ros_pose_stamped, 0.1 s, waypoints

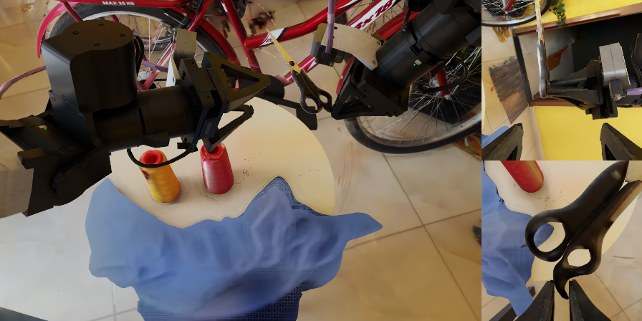R 378 -103 176, 2 48 -88, 96 -25 -11, 10. L 342 20 231, 50 -82 -27, -2 -32 95, 55. Camera 45 -7 565, 52 8 -85, 9 -99 -4
right_pose: {position: {x: 0.3779, y: -0.1029, z: 0.1760}, orientation: {x: -0.773, y: -0.584, z: -0.160, w: 0.192}}
right_gripper: {position: 0.0103}
left_pose: {position: {x: 0.3416, y: 0.0204, z: 0.2313}, orientation: {x: 0.783, y: 0.142, z: 0.219, w: 0.565}}
left_gripper: {position: 0.0552}

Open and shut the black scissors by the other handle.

right_pose: {position: {x: 0.3725, y: -0.1090, z: 0.1625}, orientation: {x: -0.761, y: -0.605, z: -0.143, w: 0.186}}
right_gripper: {position: 0.0000}
left_pose: {position: {x: 0.3249, y: 0.0487, z: 0.2304}, orientation: {x: 0.821, y: 0.125, z: 0.211, w: 0.515}}
left_gripper: {position: 0.0559}
